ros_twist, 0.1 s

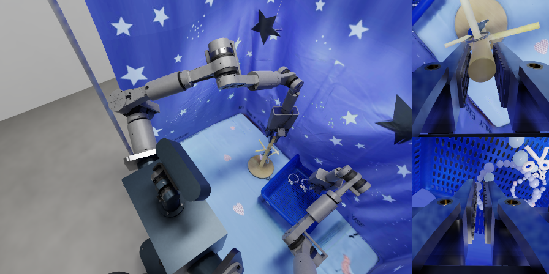R 584 -135 103, 22 14 -96, -46 89 3, 6. L 501 108 268, 0 1 -100, -84 54 1, 19. Camera -81 -212 1117, 32 48 -82, 83 -56 0

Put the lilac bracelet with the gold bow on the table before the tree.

right_twist: {linear: {x: -0.031, y: -0.008, z: 0.079}, angular: {x: -0.01, y: 0.06, z: 0.01}}
right_gripper: {position: 0.000}
left_twist: {linear: {x: 0.000, y: 0.000, z: 0.000}, angular: {x: 0.00, y: 0.00, z: 0.00}}
left_gripper: {position: 0.013}
